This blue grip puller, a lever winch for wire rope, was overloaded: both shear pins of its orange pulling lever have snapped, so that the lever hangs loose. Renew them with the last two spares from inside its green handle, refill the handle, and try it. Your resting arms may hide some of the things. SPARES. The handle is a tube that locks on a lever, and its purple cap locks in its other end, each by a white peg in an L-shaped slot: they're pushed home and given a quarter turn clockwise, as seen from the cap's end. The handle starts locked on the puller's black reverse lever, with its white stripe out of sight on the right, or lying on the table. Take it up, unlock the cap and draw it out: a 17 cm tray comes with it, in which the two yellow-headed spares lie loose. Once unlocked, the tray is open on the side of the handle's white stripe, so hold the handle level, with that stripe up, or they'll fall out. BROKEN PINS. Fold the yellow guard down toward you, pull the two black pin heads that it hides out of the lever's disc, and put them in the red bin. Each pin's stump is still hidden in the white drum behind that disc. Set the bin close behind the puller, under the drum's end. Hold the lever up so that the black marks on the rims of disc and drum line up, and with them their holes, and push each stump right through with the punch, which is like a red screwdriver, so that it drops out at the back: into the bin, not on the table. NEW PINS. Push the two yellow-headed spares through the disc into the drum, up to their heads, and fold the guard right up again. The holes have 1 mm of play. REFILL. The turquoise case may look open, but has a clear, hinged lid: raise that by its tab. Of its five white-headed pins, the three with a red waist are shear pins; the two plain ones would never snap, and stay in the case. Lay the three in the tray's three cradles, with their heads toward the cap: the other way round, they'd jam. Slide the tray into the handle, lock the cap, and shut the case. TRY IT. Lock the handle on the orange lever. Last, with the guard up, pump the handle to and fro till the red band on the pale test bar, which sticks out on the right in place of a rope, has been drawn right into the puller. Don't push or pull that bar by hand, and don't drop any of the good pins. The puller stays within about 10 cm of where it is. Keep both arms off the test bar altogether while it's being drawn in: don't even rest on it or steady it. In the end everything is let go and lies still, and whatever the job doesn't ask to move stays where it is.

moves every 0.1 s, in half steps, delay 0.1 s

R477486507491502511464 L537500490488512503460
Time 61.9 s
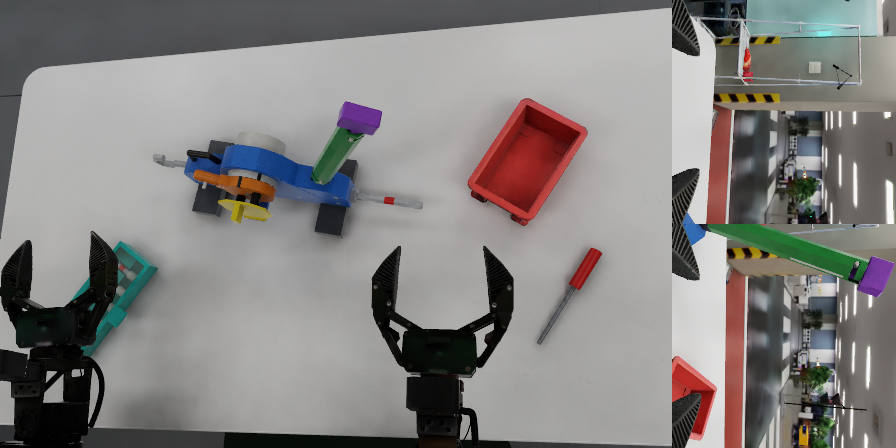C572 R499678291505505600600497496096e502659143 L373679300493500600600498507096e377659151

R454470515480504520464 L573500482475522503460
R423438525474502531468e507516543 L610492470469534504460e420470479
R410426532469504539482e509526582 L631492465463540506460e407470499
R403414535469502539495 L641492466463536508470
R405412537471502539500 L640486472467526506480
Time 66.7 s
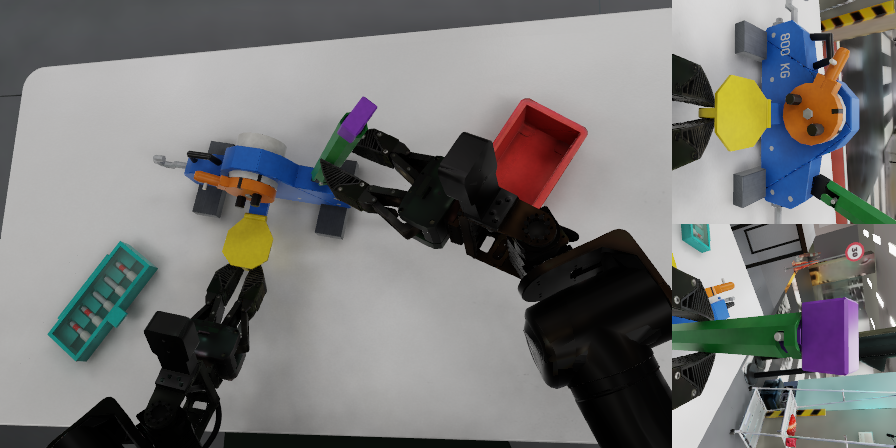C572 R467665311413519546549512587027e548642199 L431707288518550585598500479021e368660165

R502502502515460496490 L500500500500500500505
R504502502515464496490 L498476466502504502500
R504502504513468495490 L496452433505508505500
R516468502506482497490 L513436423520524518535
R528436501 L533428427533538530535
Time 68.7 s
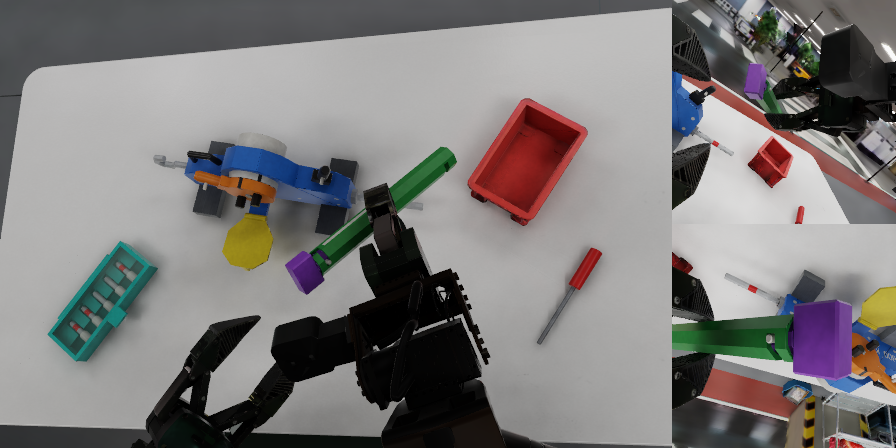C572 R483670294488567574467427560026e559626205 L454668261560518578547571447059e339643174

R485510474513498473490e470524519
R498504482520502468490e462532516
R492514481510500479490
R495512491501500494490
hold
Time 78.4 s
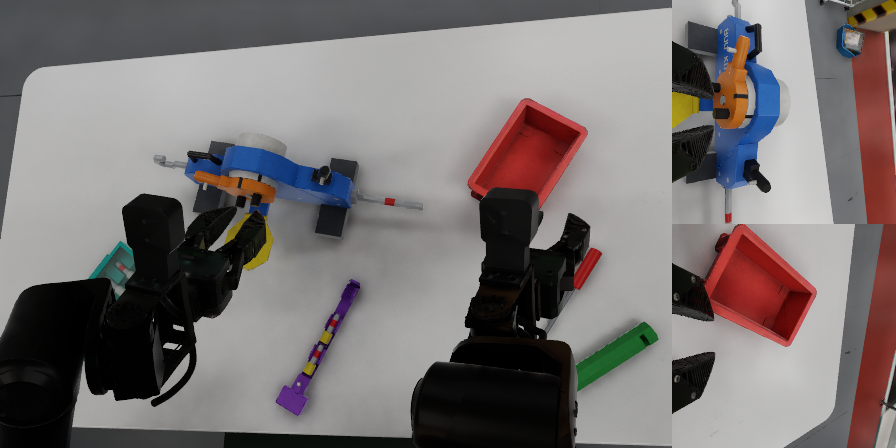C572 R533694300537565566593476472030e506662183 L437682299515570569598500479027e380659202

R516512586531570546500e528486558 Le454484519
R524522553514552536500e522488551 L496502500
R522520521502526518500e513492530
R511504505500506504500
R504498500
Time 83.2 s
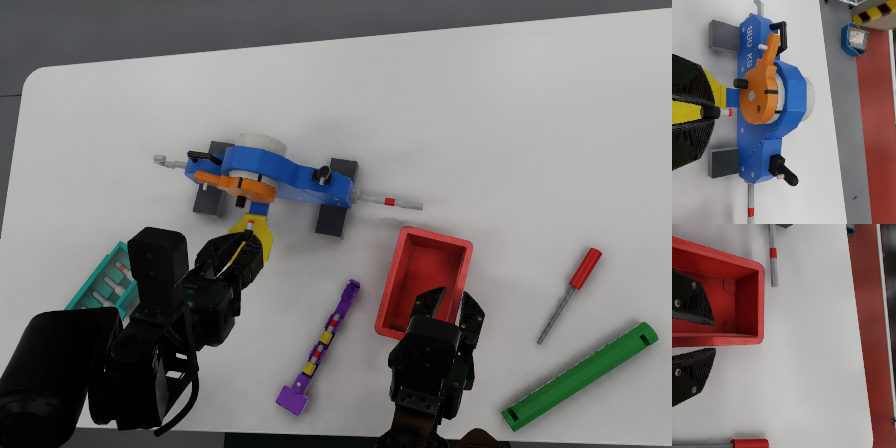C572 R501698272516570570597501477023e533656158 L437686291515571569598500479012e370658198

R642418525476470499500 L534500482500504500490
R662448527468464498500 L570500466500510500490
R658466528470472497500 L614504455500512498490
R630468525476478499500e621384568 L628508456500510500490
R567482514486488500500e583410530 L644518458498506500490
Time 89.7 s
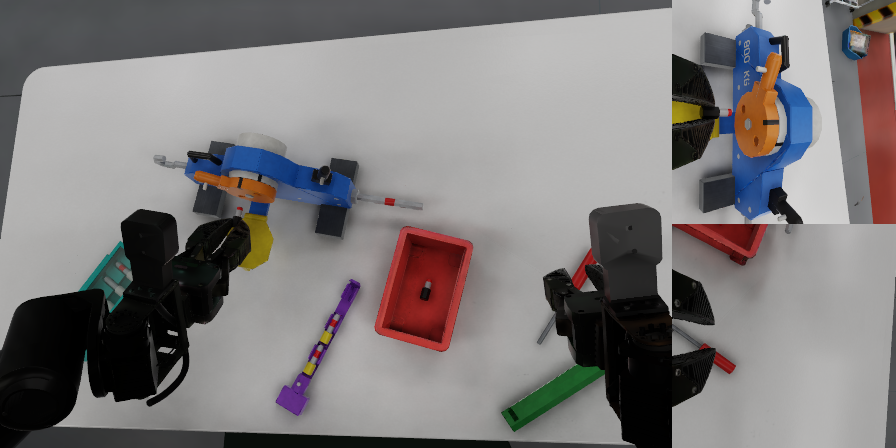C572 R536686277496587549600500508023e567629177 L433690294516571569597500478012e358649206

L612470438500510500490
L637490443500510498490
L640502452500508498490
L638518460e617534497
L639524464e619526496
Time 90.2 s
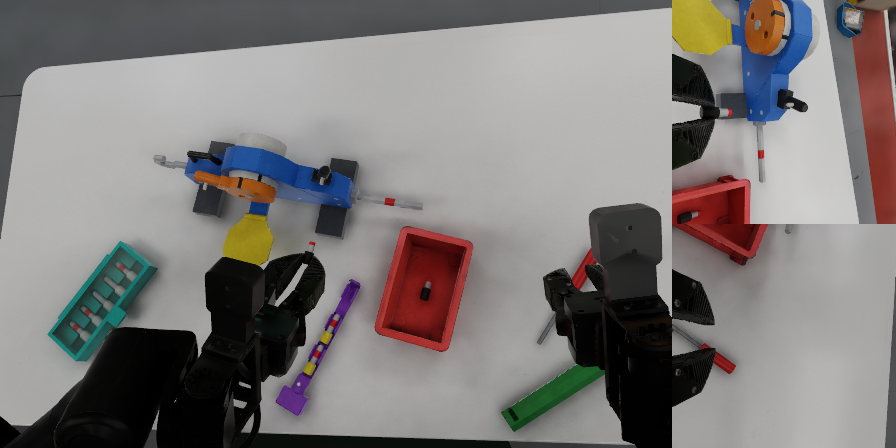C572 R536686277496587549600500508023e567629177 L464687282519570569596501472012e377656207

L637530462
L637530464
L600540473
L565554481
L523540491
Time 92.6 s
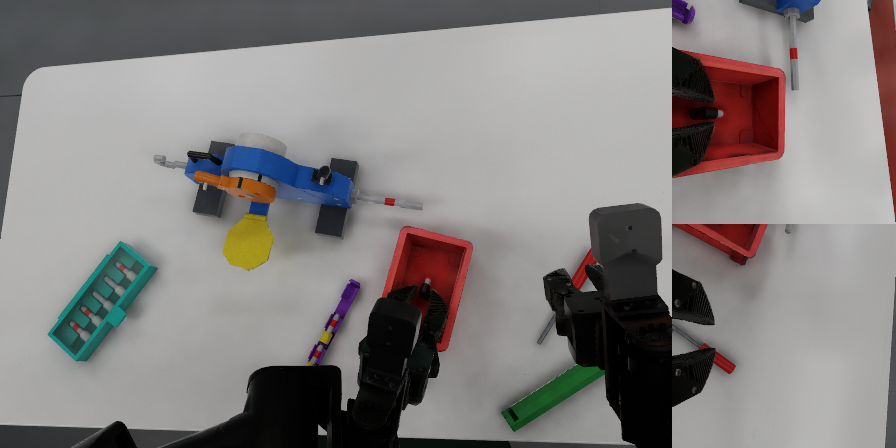C572 R536686277496587549600500508023e567629177 L492707274520571567596500471019e398657208

L484436530490498503510
L470466553477498505510
L458488570477496507508e500460570
L463504562479496508500e496456570
L473526541489498507500
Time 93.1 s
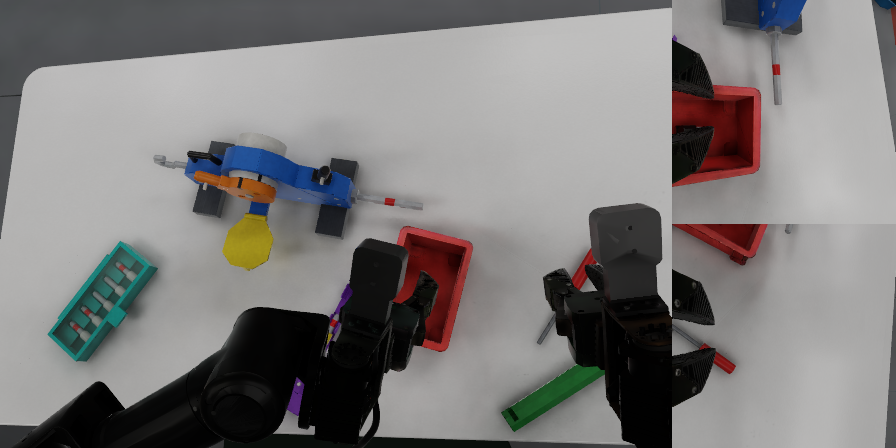C572 R536686277496587549600500508023e567629177 L486701283517583554596499471029e399652217

L488538521
L494530501500500500471
L494512497500500500471e492498503
L498504500500500500479e495496505
L500500500
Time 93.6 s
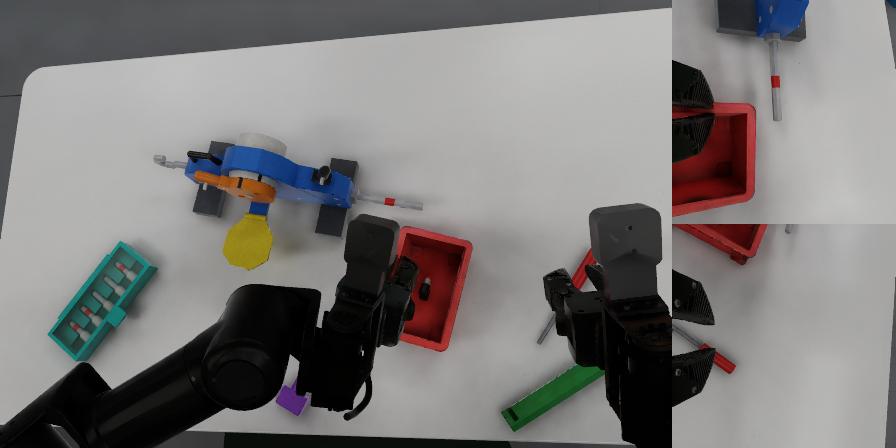C572 R536686277496587549600500508023e567629177 L485705286516583553596500471004e398650221

hold
hold
L500480500
L500460500
L502446504
L504444504e493476529
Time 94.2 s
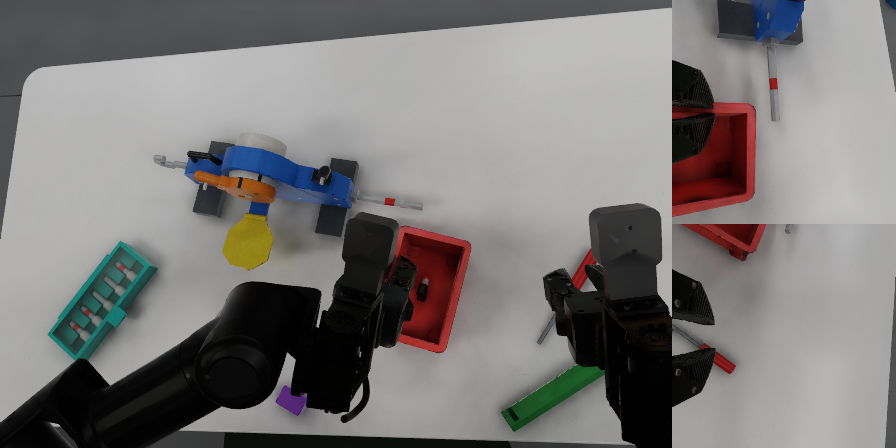C572 R536686277496587549600500508023e567629177 L484700285516584553596500471004e397649222

L504466504e491480525
L497486508
hold
hold
hold
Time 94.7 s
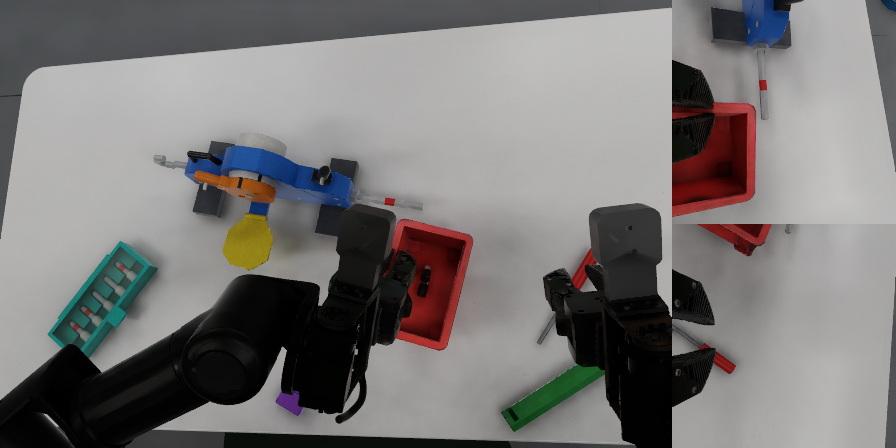C572 R536686277496587549600500508023e568629177 L484695286516583553596500472004e395645227

hold
L490464501
L480430502
L466392514
Re511482495 L452378519e417388595
Re513480495 L424392544506496497496e393384586
L394418566514496502496
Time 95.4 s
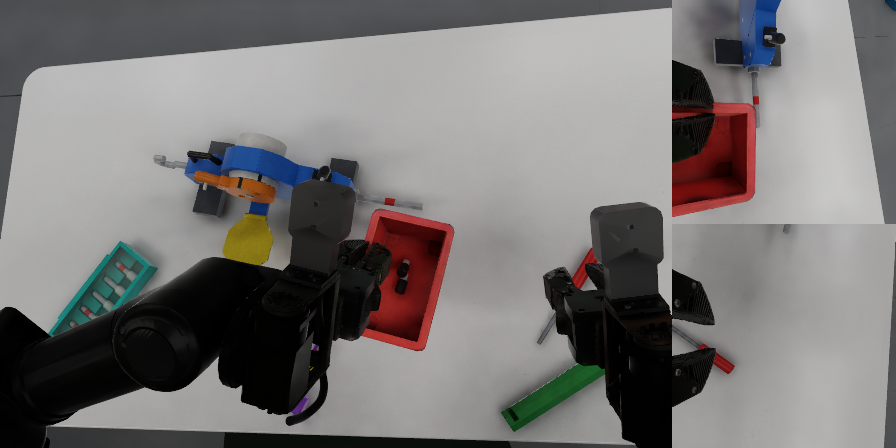C572 R537686277497587549600500508023e568628176 L474673288517583552596498472004e383634235

R496502498 L388448566508494497496
L389460570507494495496
L388468582507492495496e410446494
L393468586505492495496e420442493
L413474607506494497496
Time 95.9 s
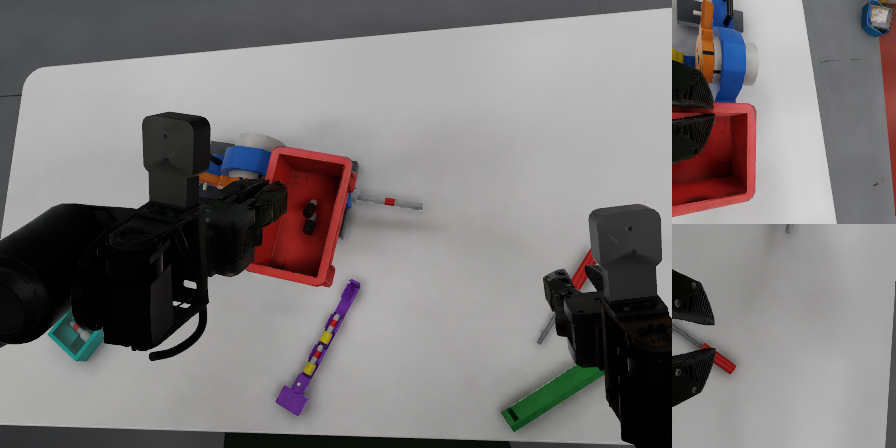C572 R536686277496587549600500508023e569626176 L447663306517580557597496476004e363620238

Re508488497 L435480623506496497496
Re506488497 L456484634506496499496
L472484640506496499496
L484490637506498499496
L480492639506498499496
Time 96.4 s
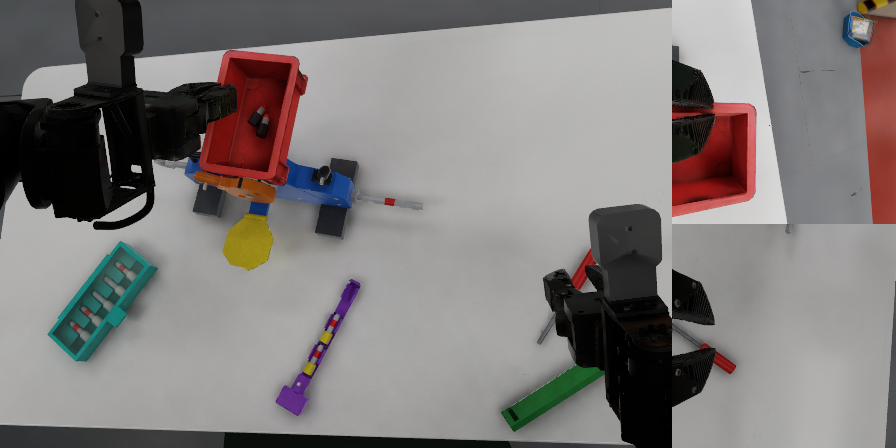C572 R536686277496587549600500508023e570625176 L437661339519576562597495477004e366611243

L482526621
L482558603504496500496
L488606551e558532505
L490630513502498502496
L501644488
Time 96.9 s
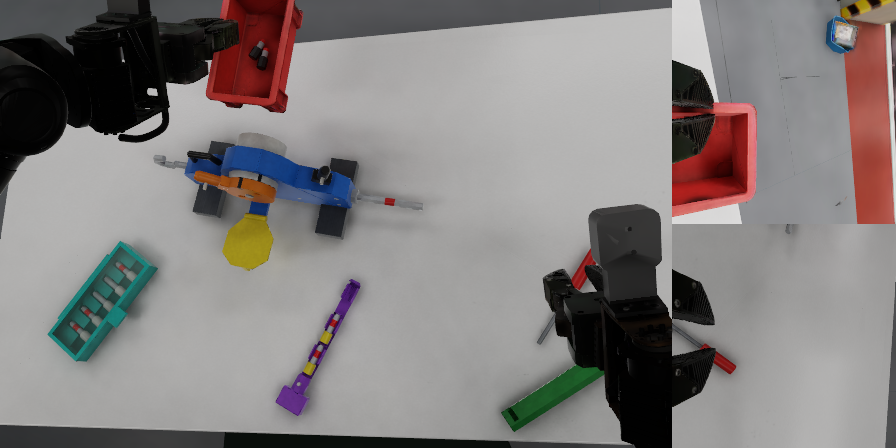C572 R536686277496587549600500508023e570625176 L434677359519573565597495478004e382609248

L500640486
L498608482496500502496
L495584475492500503496
L495550475488500503496
L495534471483500504496
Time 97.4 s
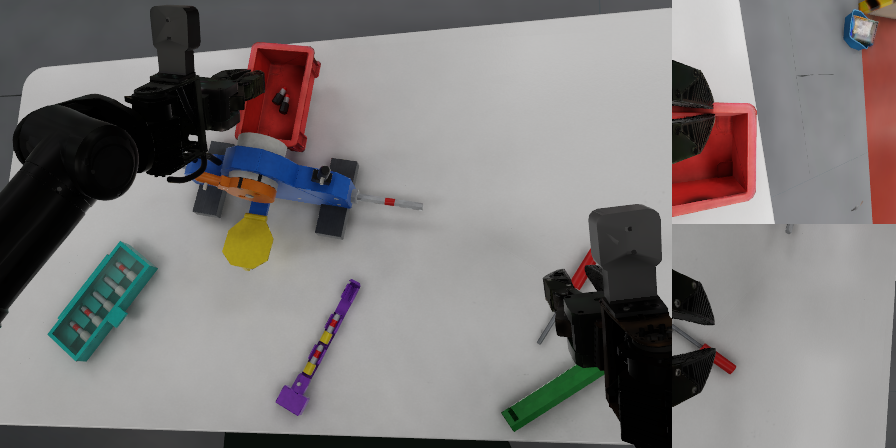C572 R536686277496587549600500508023e570625176 L433701355517577561597495478004e388617246

L497520475484500502496
L498516480486500502496
L497510488492500503520
L500502496498500502520
L500498500500500500517
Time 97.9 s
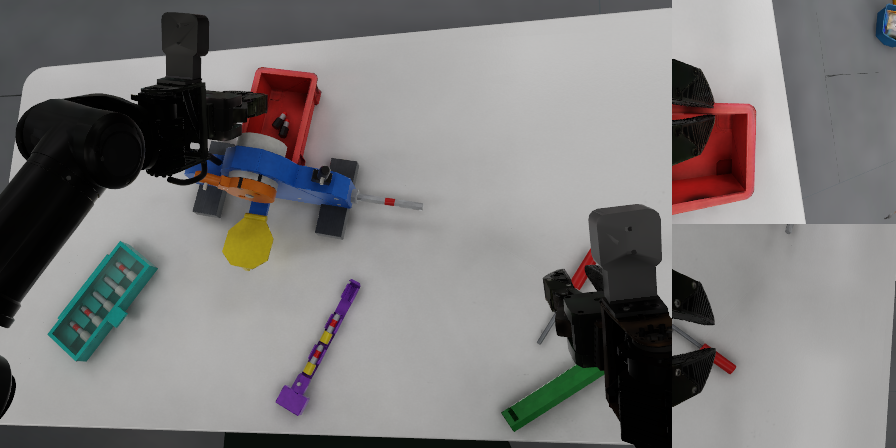C572 R536686277496587549600500508023e570625176 L432705350516583553598495479017e393616247

L500500500500500500507
hold
hold
hold
hold
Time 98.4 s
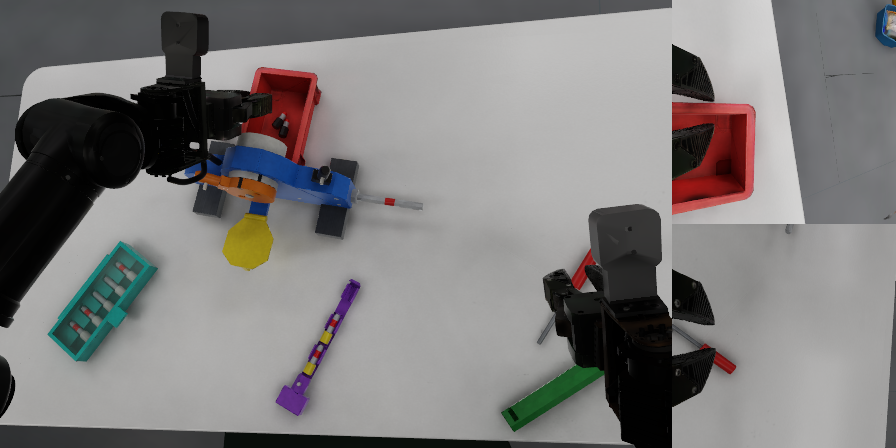C572 R536686277496587549600500508023e570625176 L432705350515583553598495479023e391615247

L502460500
L502420500
L465390510
L428388510
R502504502502480498517 L407404501511516505500
R502508502504462496517 L421416491521534510500
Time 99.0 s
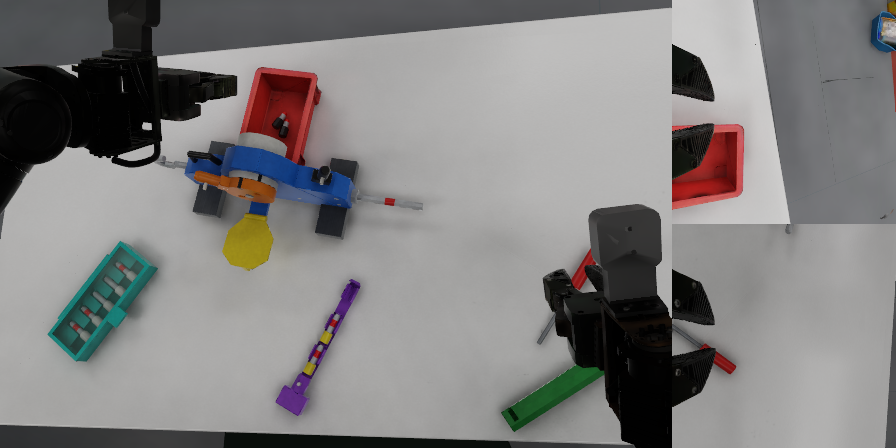C572 R535687277493587550599500514026e571622176 L421682350517582555597497474023e374610245

R512508501507450491513 L440456475524548517477
R508512499507440491505e536420486 L461482469528554521477
R507518495505434489500 L474498461527556523484e413504450
R509524489504434486500 L472500461528554521500e420504446
R511526491502436486500 L472504461526554519500
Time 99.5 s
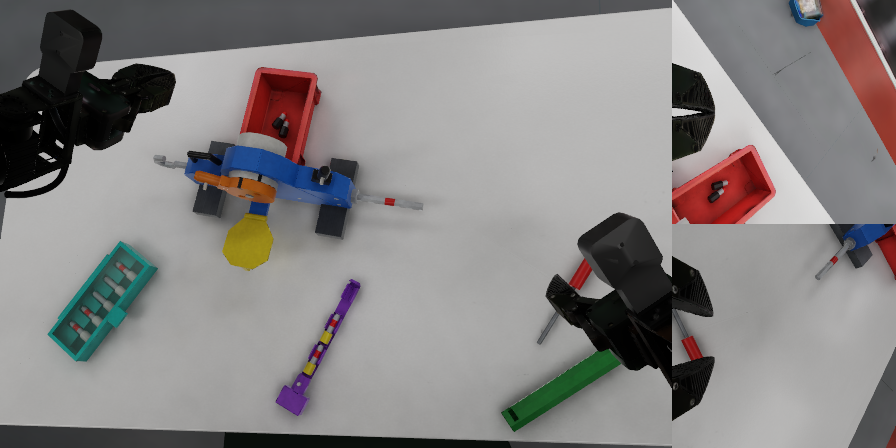C572 R536689278472584546577491563039e576610174 L410674344532571563573524436000e349606235

R515526496502438484500 L469508458526554521500
R514522500504440484500 L469508458526554523500
R512520501502440484500 L468506460528554521500
R512518503502440484500 L472508463530552520500
R509516507502440484500 L470516460530550520500
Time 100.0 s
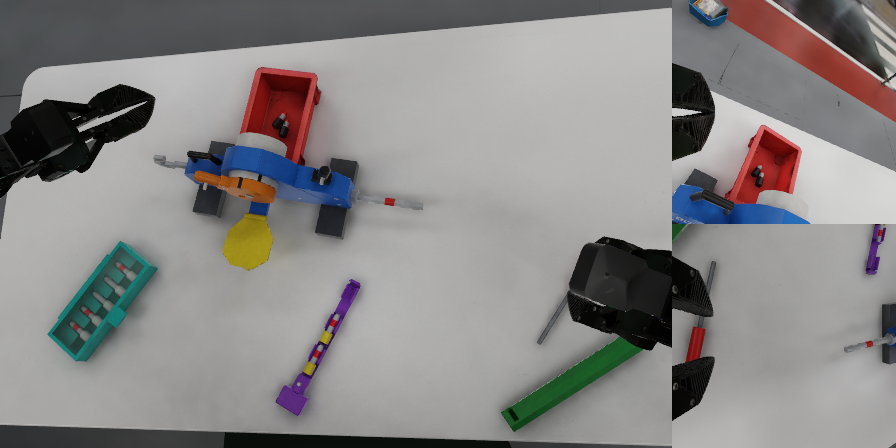C572 R538694276462588528527482595039e576609178 L405673336551561561528555421000e336606224

R511516507502440482500 L479522457532548516500
R509516511502440484500 L483524460535546512500
R509516511500442482500 L489532458537544510500
R511514511500442480500 L494532461539544509500
R509512513500440480500 L501534458540546507500e530540520
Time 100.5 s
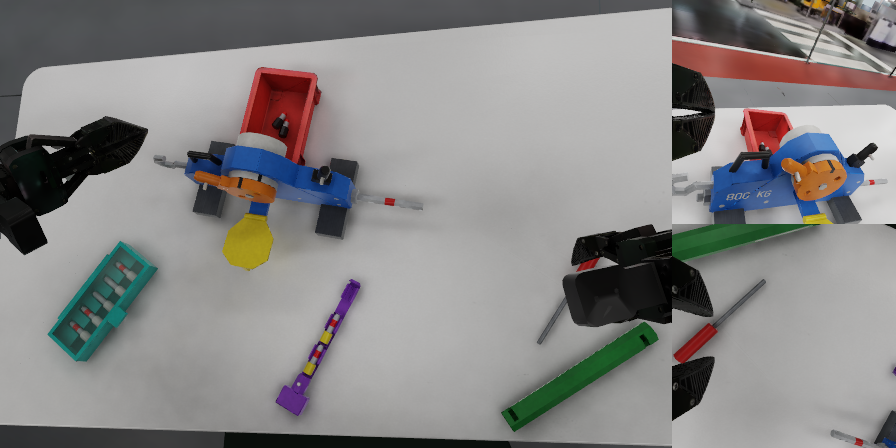C572 R540699276468595506468483593039e570618190 L404676325571547553489581443000e335609221

R509512513499442478500 L500532462541544507500e543538531
R507512513497442477500 L502528466542542505500
R507512513497442477500 L506526464541544507500
R507510513498452480500 L529522473530530505500
R503508510498460484500 L555518480516518502500
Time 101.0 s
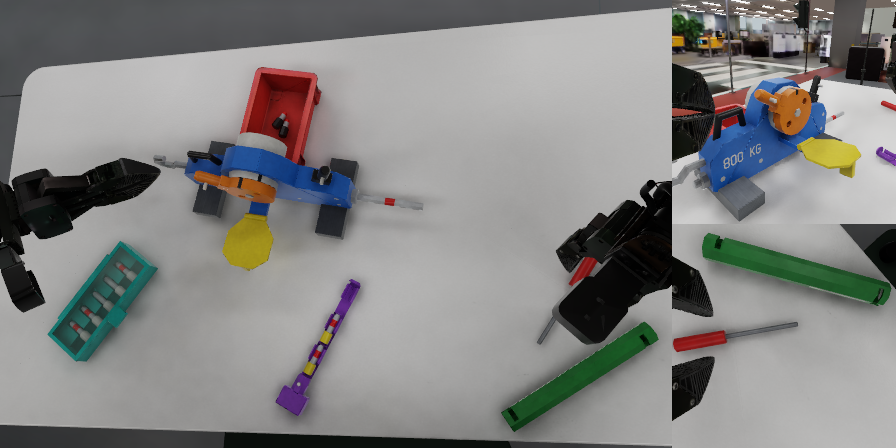C572 R542702277489599492423496564039e562621205 L406683316586535537469594484000e344615228

R501504506499480492500 L544510481506510499500
R499500506 L517506490
R502500504 L498504498
R502500502
hold
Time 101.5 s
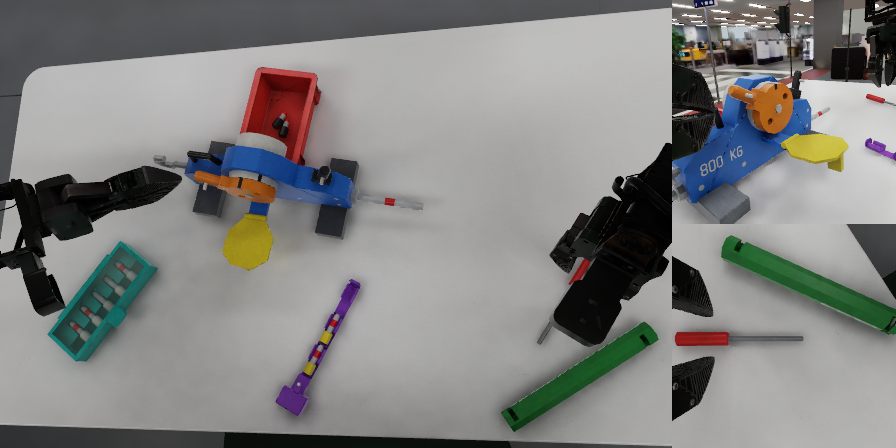C572 R542703277493599490418500557039e558622210 L412685313588534534469594487000e345616229

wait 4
R503526508
R504552515
R501558508
R500548504
R500526502498500500461
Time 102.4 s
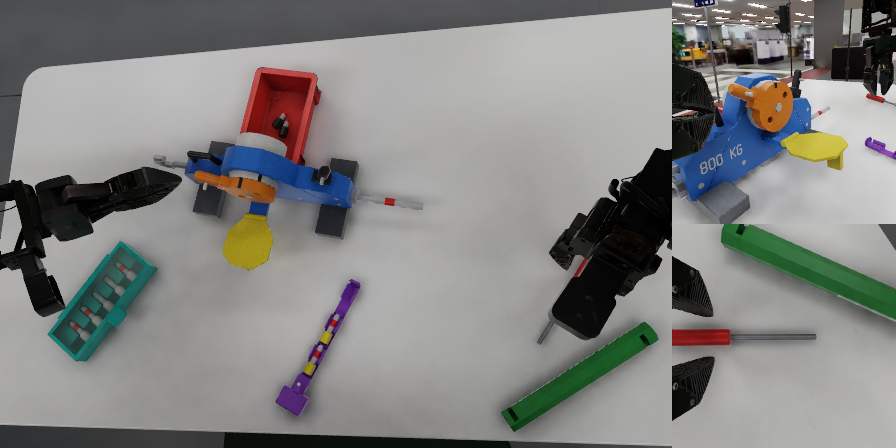C572 R544713280493599491418500557039e555623214 L412685313588534534469594487000e345616229

R498508500498500500461
R498500502500500500470
R500502496500500500485
R500502496500500500485
R500502498500500500485
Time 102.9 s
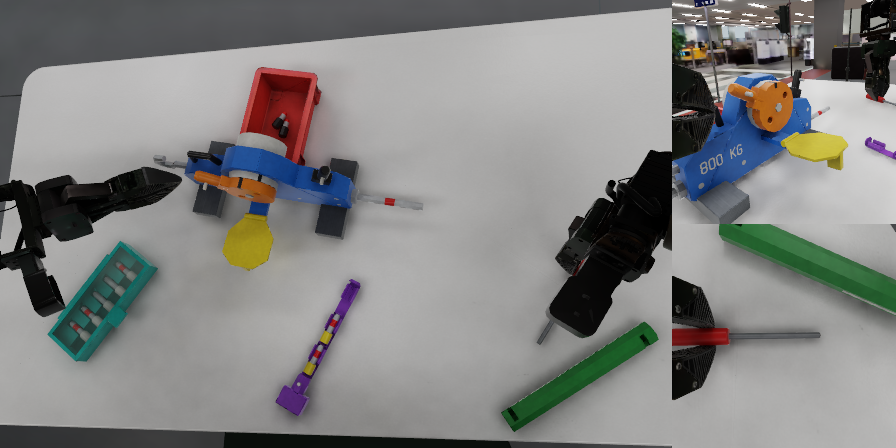C572 R543714280493599491418500557016e554623214 L412685313588534534469594487000e345616229

R500478498
R500452498
R479422504509514505490
R457408503515526508490
R435436490523538513490
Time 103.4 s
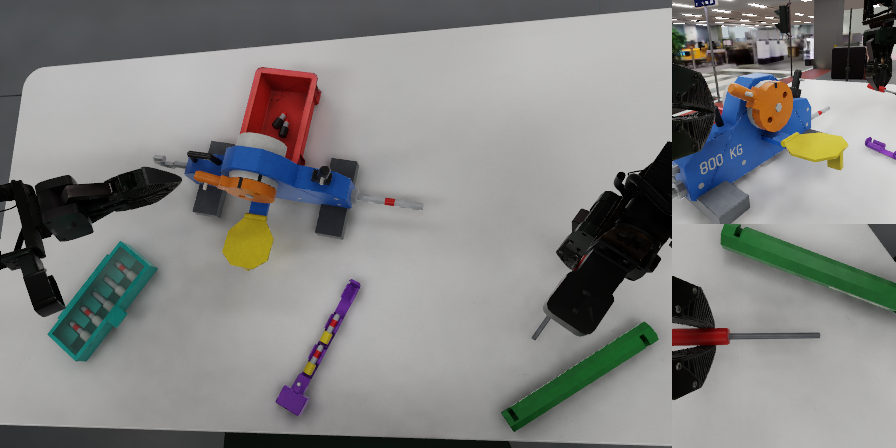C572 R540701280490599496425495566016e561622206 L412685313588534534469594487000e345616229

R419470491528546515490
R412488480522546523490
R410486481519544530490
R413484484516546534490
R414486482512546536490e503520440
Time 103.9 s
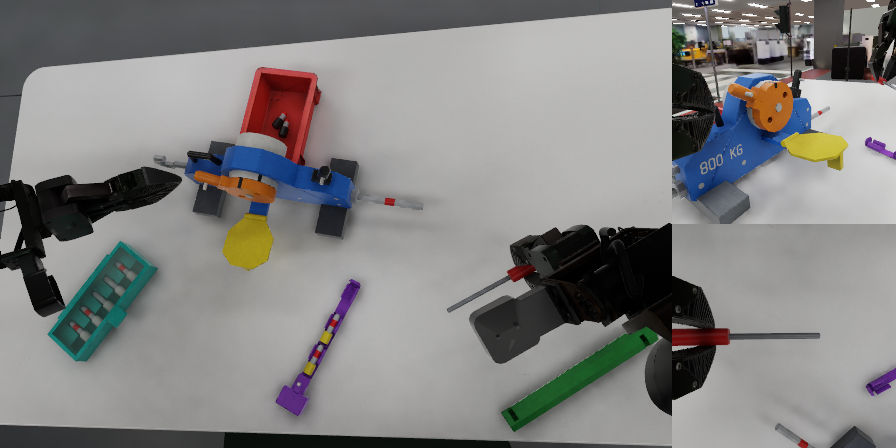C572 R519695279473593525466467588016e569623185 L412685313588534534469594487000e345616229

R412486482508544539490e492534447
R407486483505542543490
R409486485497540544490
R409486485489540547490
R410484492485540547490
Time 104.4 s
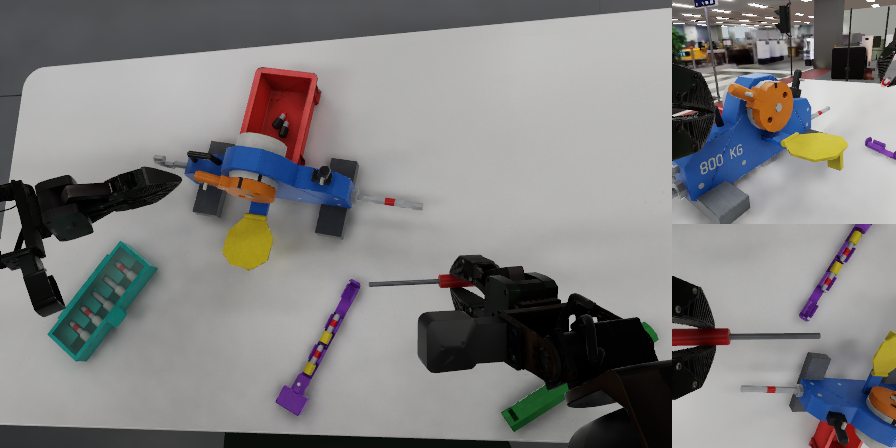C572 R497693276453579539517464592016e564633175 L412685313588534534469594487000e345616229

R412484492483538544490
R412482492477536544490 L518498498
R414484492471536541490 L535496496
R416482496468536537490 L545492491
R414480498466534534490 L541490493
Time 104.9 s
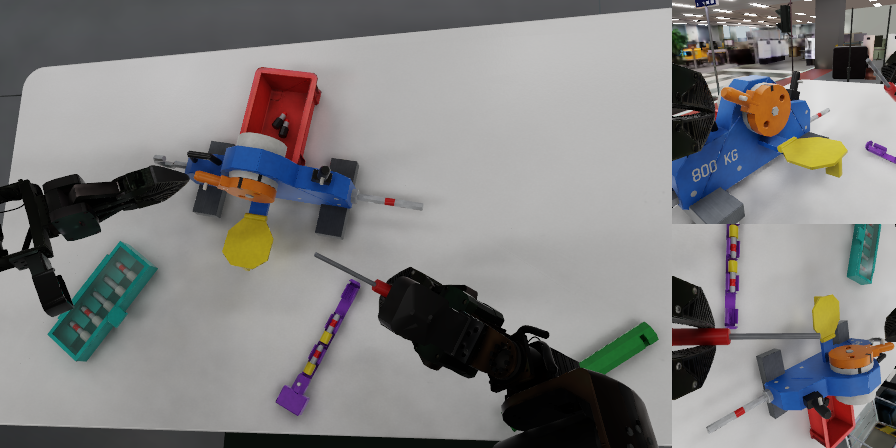C572 R477692273441570539555500583016e546650174 L417684313587534535469594487000e344616228

R415478500464534532490 L533482492
R418480499460534530490 L527478491
R420480499459536525490 L523474493
R421484501455536521490 L523474493
R434488500450538514490e474488582 L525474495
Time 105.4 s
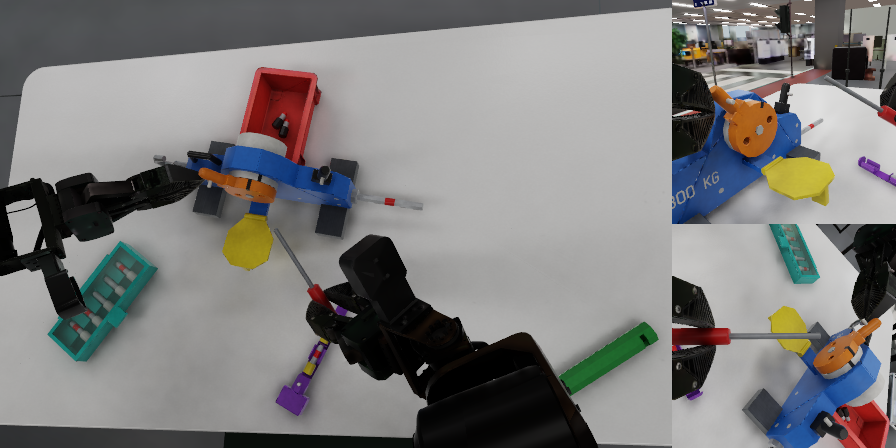C572 R456691271435568534571539559016e524660183 L423680312587534535469594487000e342615226

R426484497438546515490e455490577 L525474495
R409476489426554516490e442494568 L517482496
R395468484414562516490e441496558 L506492499
R378476496411570520490e423500541
R361494500407574521490e402504527
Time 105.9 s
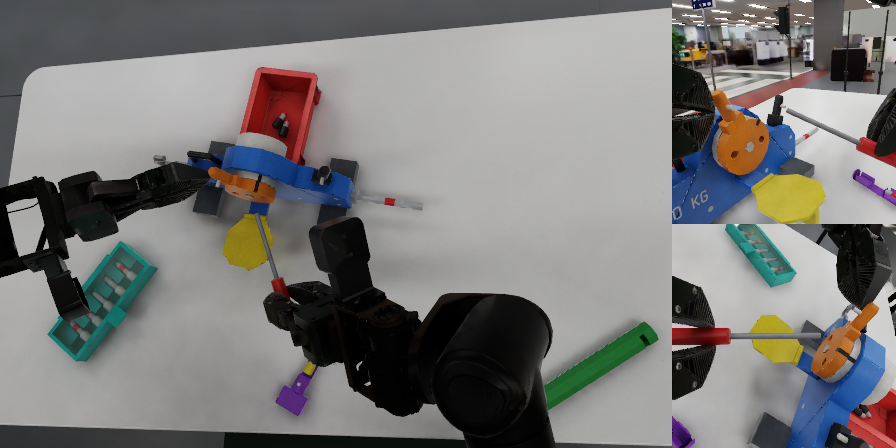C572 R442688275437569536578555530016e516660190 L426677311588534535469594487000e340614225

R367516503421564521490e406506513 L504498500
R377528504446546518490e421504503 L504498500
R430514500483516508490
R486500502
hold
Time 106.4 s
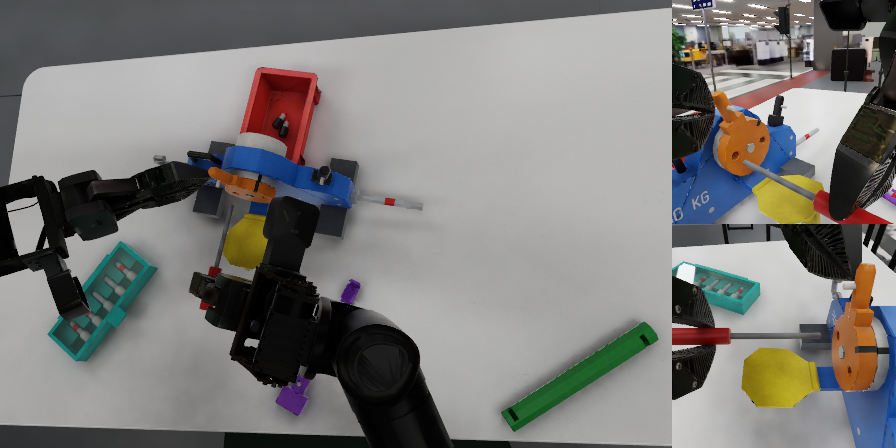C572 R422691278440574530573566484016e504660192 L426677311588534535469594487000e340614225

hold
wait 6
R501500506
R503500512
R504498517e533490526
R506498517e543488531
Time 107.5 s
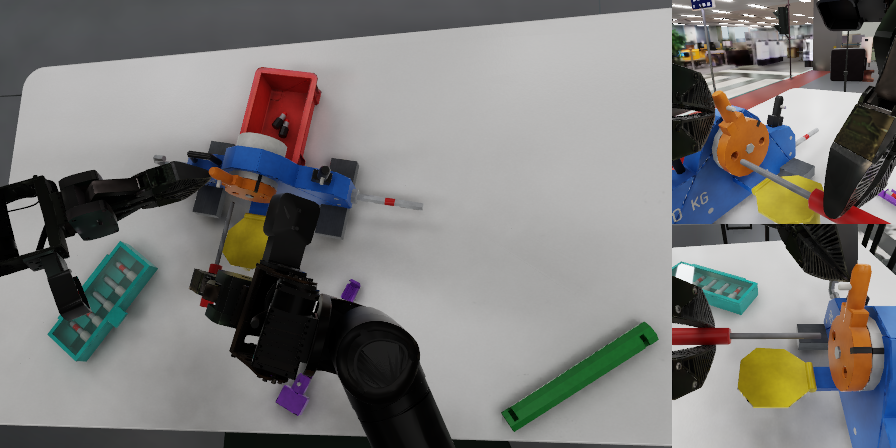C572 R422690279439573531572567483016e505660194 L426676311588534534469594487000e340614225

R509504509
R503504508
R505502513e529486526
R506502517e539482531
R508504517
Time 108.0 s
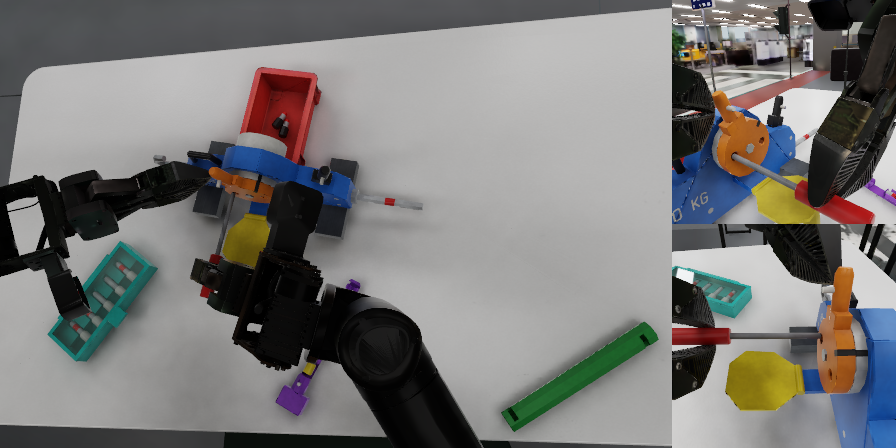C572 R423691282439573531572567483016e512657199 L426676311588534534469594487000e340614225

R504502515
R506502515e525484525
R506502515e531480530
R508504517
R504502515
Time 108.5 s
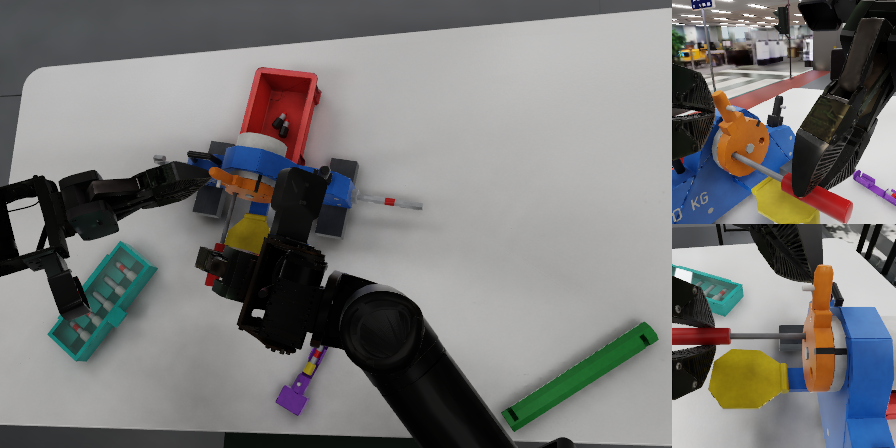C572 R424691286439573531573567484016e518654205 L426676311588534534469594487000e340614225

R506502517
R503500510e520484520
R503500510e524482523
R507502513
R506502517
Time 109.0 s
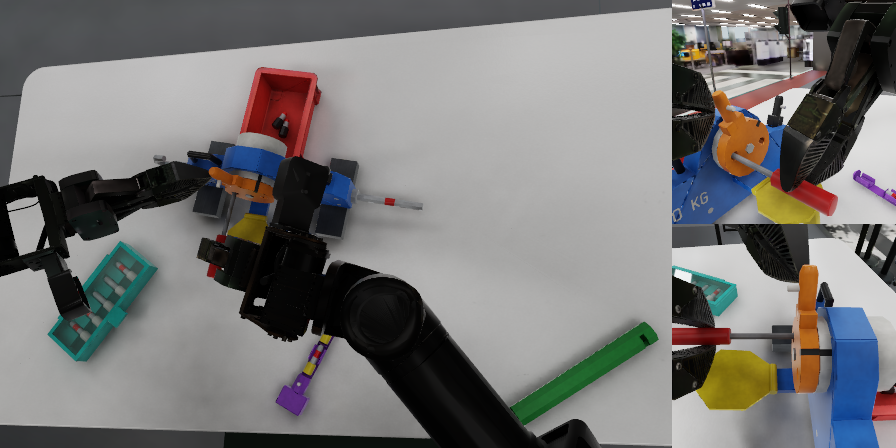C572 R424691289439574531573567484016e520651209 L426676311588534534469594487000e340614225

R506502517
R506502515
R504500515e514482522
R504500517e515480524
R508502519
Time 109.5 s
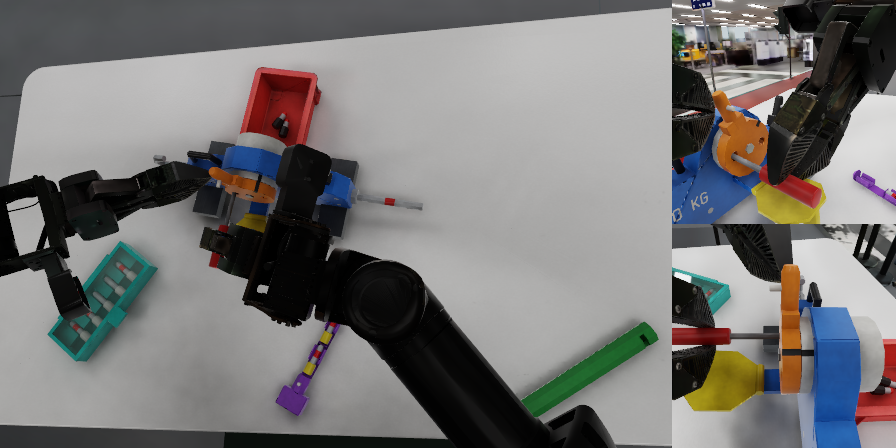C572 R425691292439573530573567484016e521648212 L426676311588534534469594487000e340614225

R506502517
R506500517
R503500510
R503500510
R503500512e508482517
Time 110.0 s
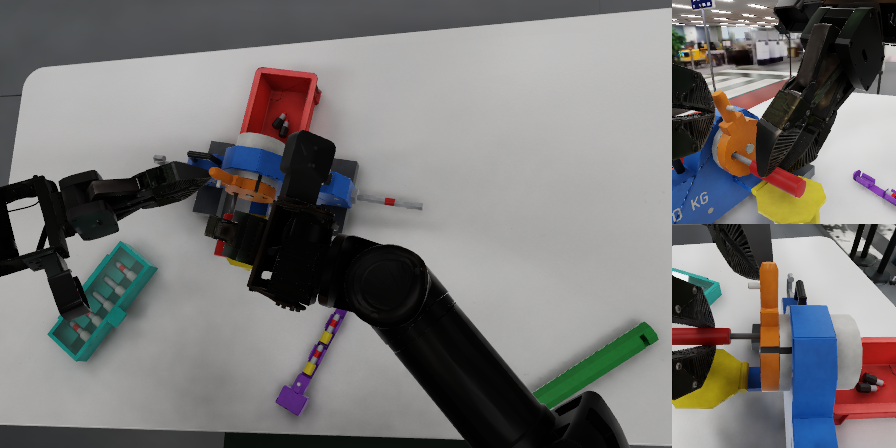C572 R426691296440574531573566484016e522646215 L426677311588534534469594487000e340614225

R504500515e510480521
R508502517
R506502517
R506500517
R504500517
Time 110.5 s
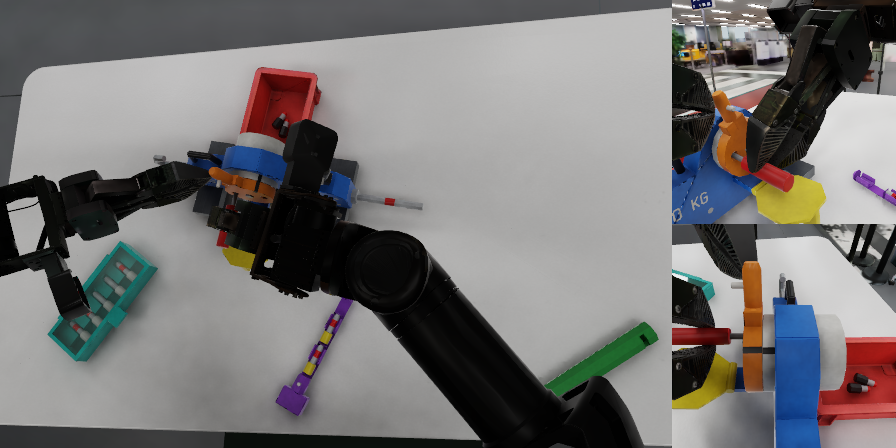C572 R427691299440574531573566484016e523643218 L426677311588534534469594487000e340614225

R503500512
R501500506e505488513
Re505490509
R506502503
R504500502
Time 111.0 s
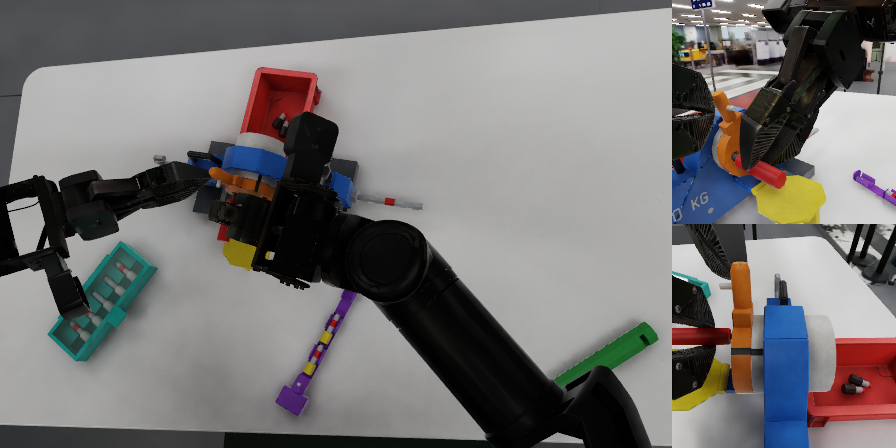C572 R427691300440574530573567484016e523642219 L426677311588534534469594487000e340614225

R504500502
R504500502
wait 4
R493500473
R488500446
R482502427
R482500425
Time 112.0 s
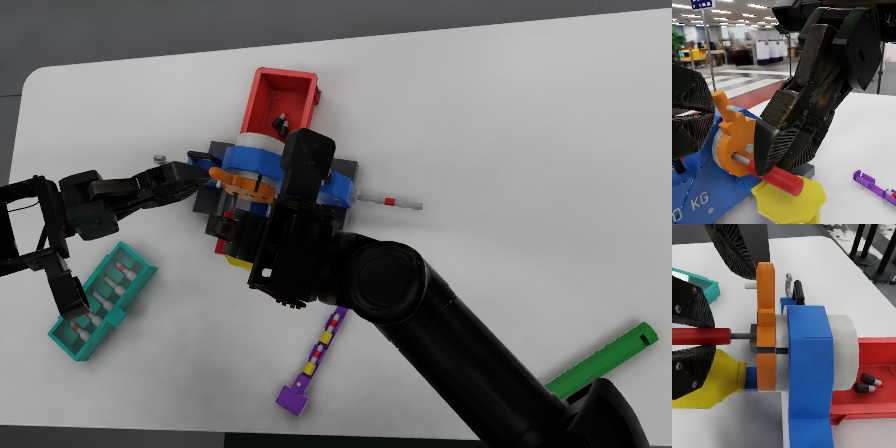C572 R426691293440574531573566484016e525645215 L426677311588534534469594487000e340614225

R481500423
R481500423
R509500439
R540500454
R554500482
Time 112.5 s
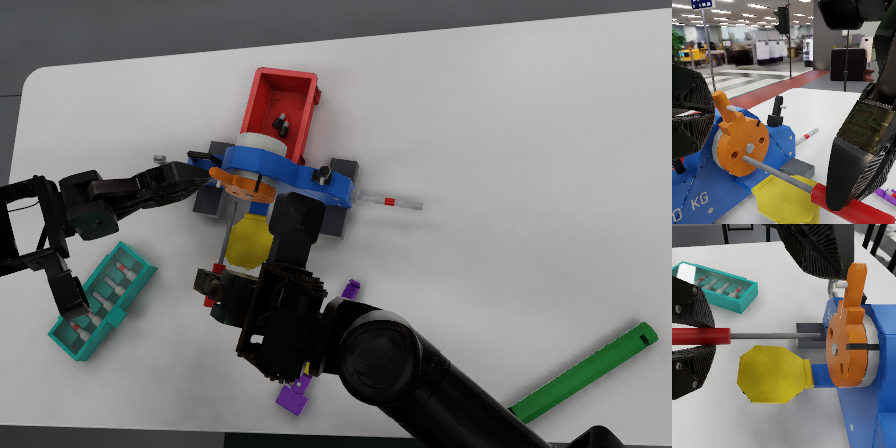C572 R427691277440574530573566484016e530650205 L426677311588534534469594487000e340614225

R547498493
R524496499
R508498499
R496496498
hold
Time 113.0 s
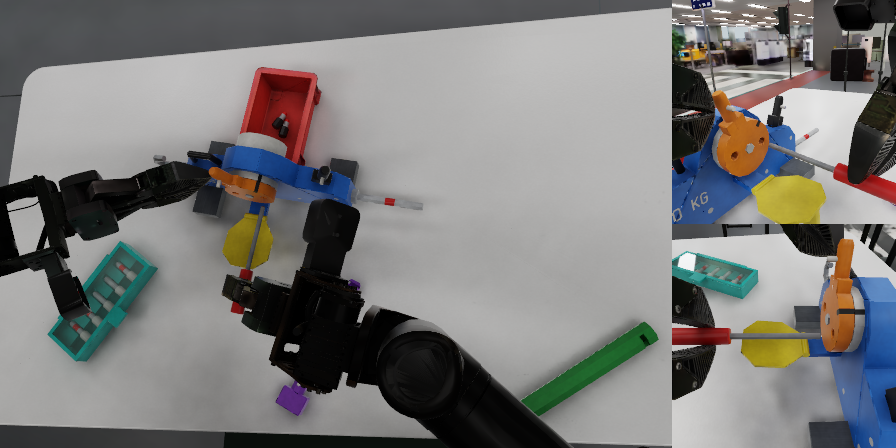C572 R433691276440574531573566484016e536649202 L426677311588534534469594487000e340614225

hold
R499496506
R501496512
R502498516
R502498516
R502498516
R502498518
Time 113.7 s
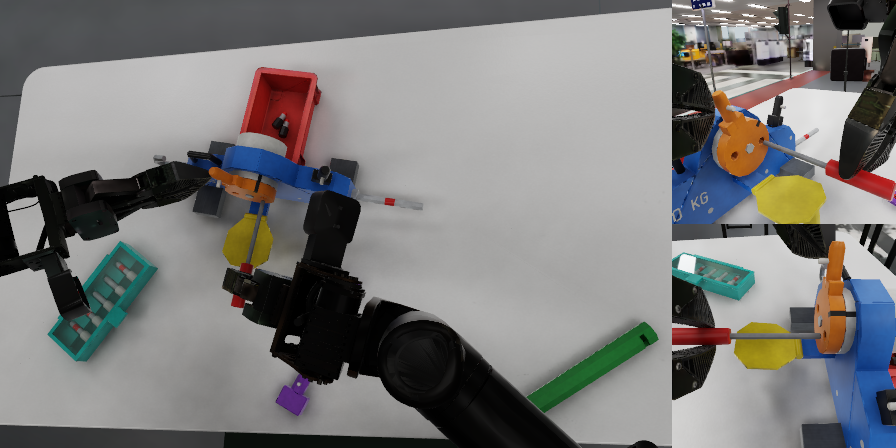C572 R433691279440574530573566484016e535648203 L426677311588534534469594487000e340614225

R504500519
R504500519
R504500517
R502498516
R502498516
